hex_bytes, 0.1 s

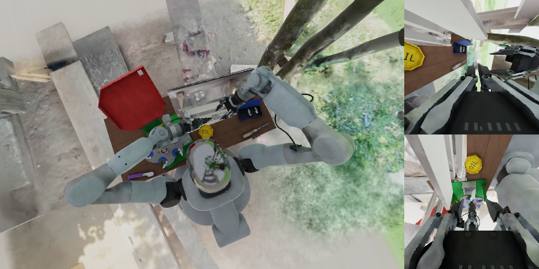R 90 903 272, -50 83 -25, 44 -1 -90, 50. L 42 931 257, 82 42 40, 37 -91 19, 9. Camera 1626, 0 98 18, 100 0 0

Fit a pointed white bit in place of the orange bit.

806801857800800800B85800800800800800800FFF
